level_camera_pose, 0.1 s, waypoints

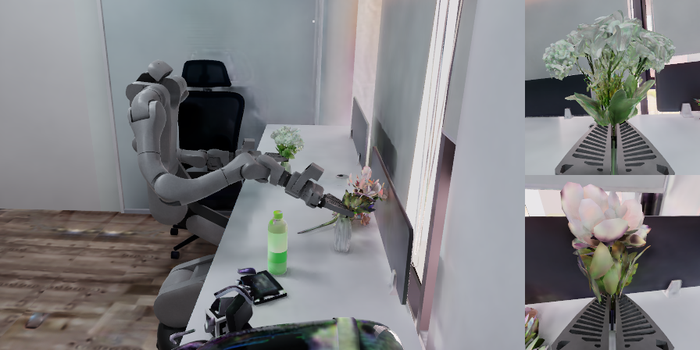R 302 662 1444, 89 40 -22, -24 0 -97, 6. L 111 669 2076, 100 0 6, 6 11 -99, 5. Camera 809, 0 34 94, 100 0 0
R576666611589540478476500403006 L528667769600500506506511401005

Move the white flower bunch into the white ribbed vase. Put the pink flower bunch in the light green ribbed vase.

R576656611589540478476500403000 L528657769600500506506510401000
